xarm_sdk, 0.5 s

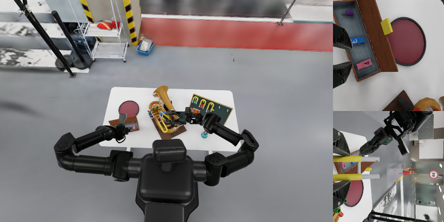R 400 38 285, 14 96 -25, 99 -14 0, 45. L 372 335 125, 50 2 -86, -6 -100 -5, 24. Camera -147 -10 1415, 47 3 -88, 5 -100 -1
right.set_servo_cartesian([400.5, 37.7, 284.8, -179.9, -75.6, 81.6])
right.set_gripper_position(401)
left.set_servo_cartesian([371.9, 335.1, 125.2, -176.4, -30.1, -5.3])
left.set_gripper_position(211)

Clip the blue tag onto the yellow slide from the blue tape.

right.set_servo_cartesian([399.4, 38.9, 285.5, -180.1, -75.8, 81.8])
right.set_gripper_position(282)
left.set_servo_cartesian([360.4, 368.8, 106.4, -179.7, -22.6, 14.9])
left.set_gripper_position(207)
